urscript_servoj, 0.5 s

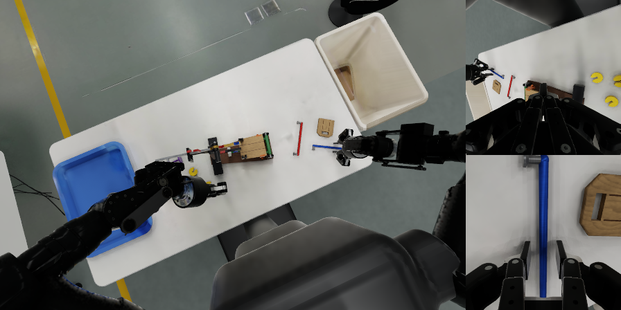R joints 42 -48 -23 81 -127 15 -1, 229 -384 16, 14 -1 -99, 90 -42 13, 30. L joints -105 29 38 -106 8 -28 8, 223 87 237, -19 -48 -86, 10 86 -50, 0. Camera 235 51 926, 11 -4 -99, -33 -94 0
servoj([0.7323, -0.8439, -0.3929, 1.4072, -2.2248, 0.2607, -0.0225]) # right
rq_move(168) # right
servoj([-1.8389, 0.5000, 0.6560, -1.8562, 0.1343, -0.4943, 0.1422]) # left
rq_move(255) # left

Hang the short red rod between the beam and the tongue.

servoj([0.8196, -1.0044, -0.3948, 1.6325, -2.2394, 0.3521, -0.0306]) # right
rq_move(166) # right
